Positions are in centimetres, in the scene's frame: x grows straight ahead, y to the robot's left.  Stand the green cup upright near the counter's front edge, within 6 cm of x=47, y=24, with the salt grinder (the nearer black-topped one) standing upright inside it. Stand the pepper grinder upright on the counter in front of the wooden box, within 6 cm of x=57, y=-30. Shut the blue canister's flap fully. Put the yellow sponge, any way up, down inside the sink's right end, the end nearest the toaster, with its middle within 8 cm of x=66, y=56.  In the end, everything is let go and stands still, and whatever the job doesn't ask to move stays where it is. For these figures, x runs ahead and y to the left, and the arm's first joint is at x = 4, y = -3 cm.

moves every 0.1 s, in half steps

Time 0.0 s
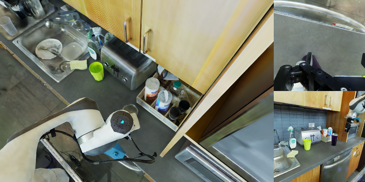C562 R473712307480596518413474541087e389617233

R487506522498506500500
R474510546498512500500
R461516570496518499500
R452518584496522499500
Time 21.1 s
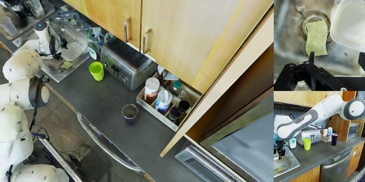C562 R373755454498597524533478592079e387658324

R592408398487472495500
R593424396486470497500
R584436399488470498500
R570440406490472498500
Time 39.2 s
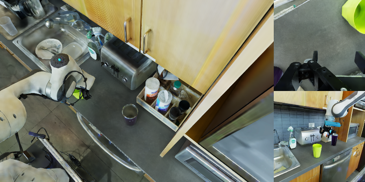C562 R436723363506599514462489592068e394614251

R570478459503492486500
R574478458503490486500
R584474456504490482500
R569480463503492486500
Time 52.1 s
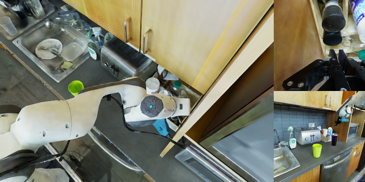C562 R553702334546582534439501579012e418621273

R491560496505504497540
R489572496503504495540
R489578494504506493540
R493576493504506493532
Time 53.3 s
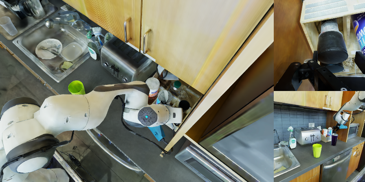C562 R552726336547580536441498581069e425626282

R520510502499504494500
R518510502499504494500
R518510502499504494500
R518512502499504494500
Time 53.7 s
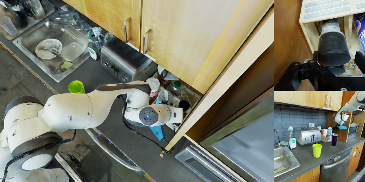C562 R553728337547580536441499581069e426628284

R516510501
R515506499
R511504498
R509504496
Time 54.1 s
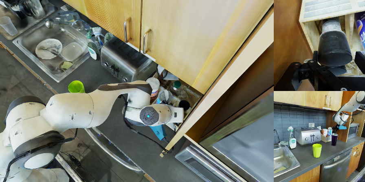C562 R555728338548580536441499581069e427629285

R509504496
R507504497
R504504499
R500504498
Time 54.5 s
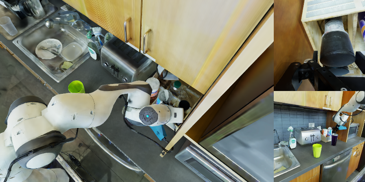C562 R555729337550579535442500582069e427629285

hold
hold
R500494502
R500494502
R500494502
R498496502
R498496500
R498498500
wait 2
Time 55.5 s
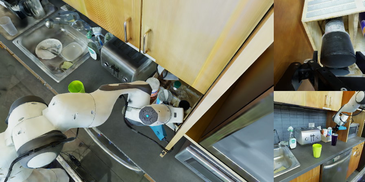C562 R556729337550579535443501582069e428629285

hold
hold
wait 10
R496500499500498502460
R496500499500498502460
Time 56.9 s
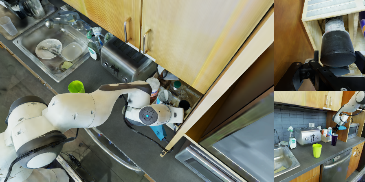C562 R556728337550579535442501582062e428629285

R496500499500498502460
R498502500500500502460
R498502498500500502460
R498502498500500500460
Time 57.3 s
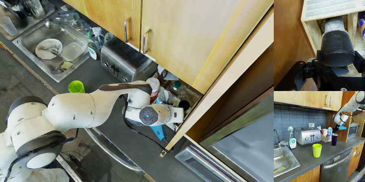C562 R555728337550579535442500581058e428629285

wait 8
R500496500
R500490500
R500484500
R500478500
R500472502
R502466502
R501466504
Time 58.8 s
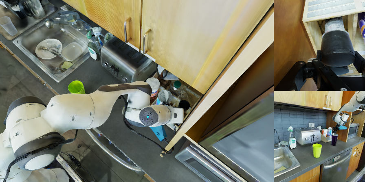C562 R555727337549579535442500581058e427628284

R501464506
R501464506
R501462506
R503460507
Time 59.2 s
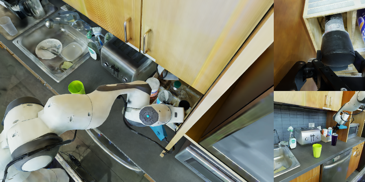C562 R555725337549579536441500581058e426627283

R503458507
R503458507
R503460507
R501460504
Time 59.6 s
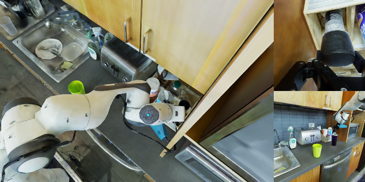C562 R555722337549579536441500581058e425627282

R501460504
R501460506
R501460506
R501460506
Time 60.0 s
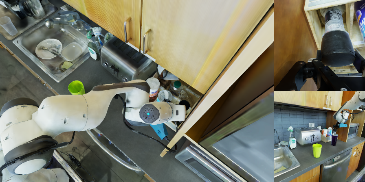C562 R555719337549579536441500581058e424626281

R501460506
R503458507
R503458507
R503458507
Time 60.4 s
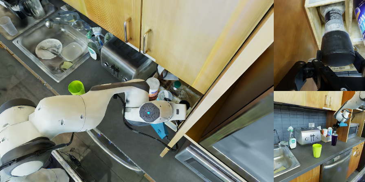C562 R555716337549579536441500581058e423625280

R503458507
R503458507
R503458507
R503458507
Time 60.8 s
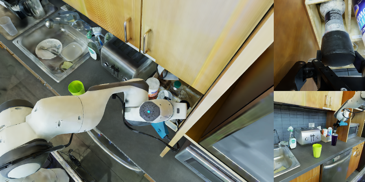C562 R555713337549579536441500581058e422624279

R503458507
R505458507
R505458507
R505456507
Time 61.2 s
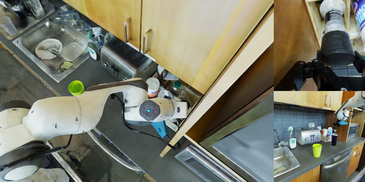C562 R555711337549579536441500581058e421623278

R505456507
R507456507
R506460509
R506466509
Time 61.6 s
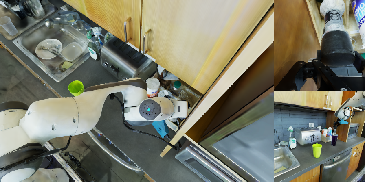C562 R554708336549580536441500581058e420622277

R508470510
R508474510
R508474510
R508474510
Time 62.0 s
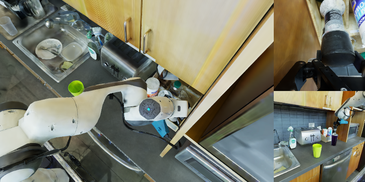C562 R554707337549580535441500581058e420622277

R508476510
R507482507
R505492503
hold
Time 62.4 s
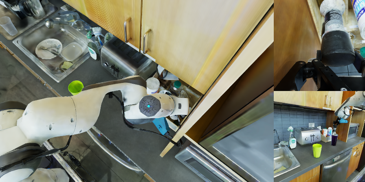C562 R555704338550579535442500581058e419622277

hold
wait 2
R488490489
R475476481
R451464468
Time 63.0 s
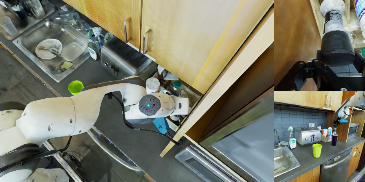C562 R555703336551579534443502582058e418621275

R426458461
R416462460505498503490
R402464470507498504490
R392466480507498504490
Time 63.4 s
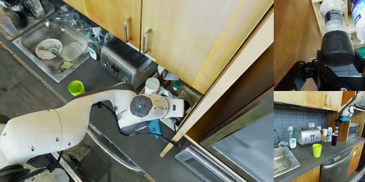C562 R547697330551580531444503583058e413617263

R387466491508496502490
R384464509508496502490
R385460522508496502490
R388456528506498501490
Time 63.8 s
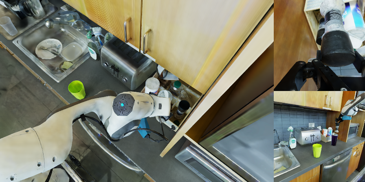C562 R533692331551580533444502583058e407615249

R414466521506498501490
R416468522
R416470522
R407468526
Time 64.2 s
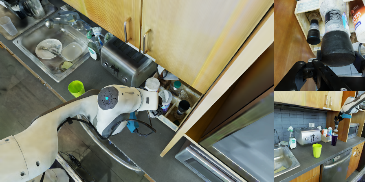C562 R523687335550580534444500583058e401615243

R422472523
R418476524502500498490
R414480523
R405482528
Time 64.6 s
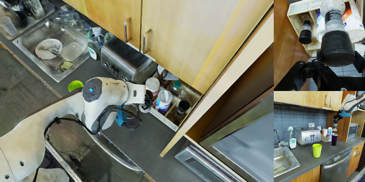C562 R512683340551579534444500583058e396615239

R420488521
R418492520
R416496520500500500490
R407498526
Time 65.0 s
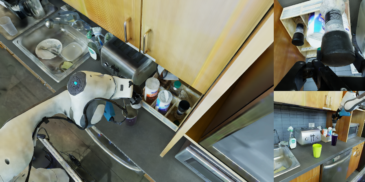C562 R502681344550579534445499583058e392616236

R422500521
R420500522
R418502522498502498490
R407504526
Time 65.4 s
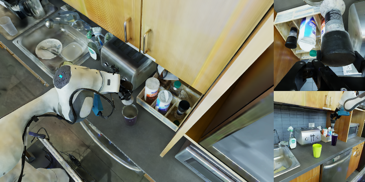C562 R489681349550580534445499584058e388616234

R422504521
R420504521
R421504519
R414504523
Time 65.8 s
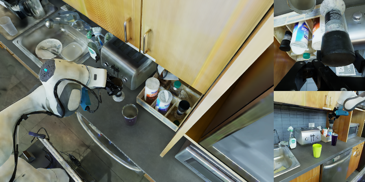C562 R478681354551580533446500584058e384617233

R427502518
R424502521500500498490
R420504522
R409504528
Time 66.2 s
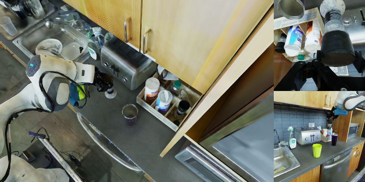C562 R467681358551579533446500584058e381618232

R422506523500500500490
R420508524
R417508526
R408510530498500502490
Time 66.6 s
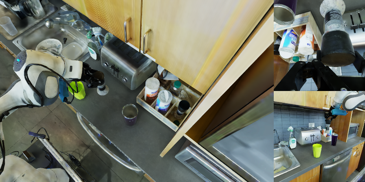C562 R456681362552579533447500585058e379618232

R422510523
R421514527
R418516530500500502490
R409522535
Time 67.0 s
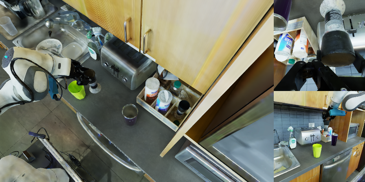C562 R445683366553578532448500585058e378618232

R427520530
R426528532
R426536534499500504490
R414544540
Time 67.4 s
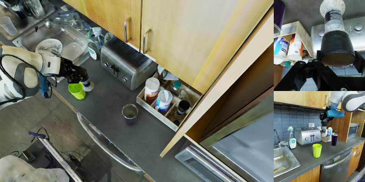C562 R435686369554578533448500586058e376618233

R428540534
R428540534
R434538535497500504490
R436536536
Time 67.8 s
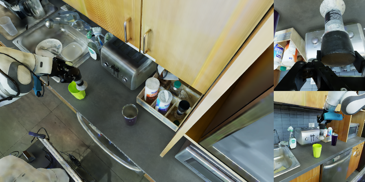C562 R424691373553578533449499586058e376618236

R440532535
R458524528
R466520526
R471518523
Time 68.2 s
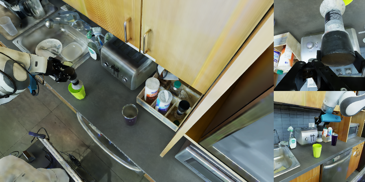C562 R418694376553578533449499586058e376617239

R473518521
R474518519496500501490
R476516520
R478516518
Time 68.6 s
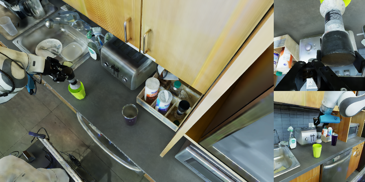C562 R415695377553579532449499586058e376617240

R480514520
R482514519
R487512516
R491510513
